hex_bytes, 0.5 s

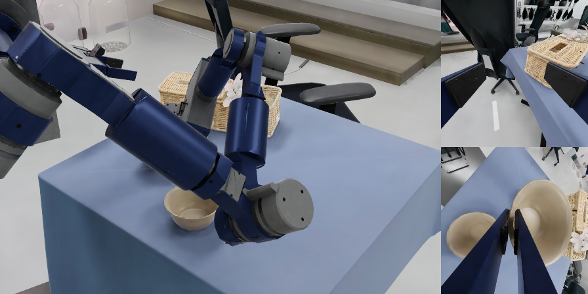R -84 557 915, -34 83 43, 16 -40 90, 6. L -263 594 1353, 80 37 48, 52 -1 -86, 86. Camera 715, 0 53 85, 100 0 0

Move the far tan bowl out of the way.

8C972A8AD87988B709FFF800800800800800800000
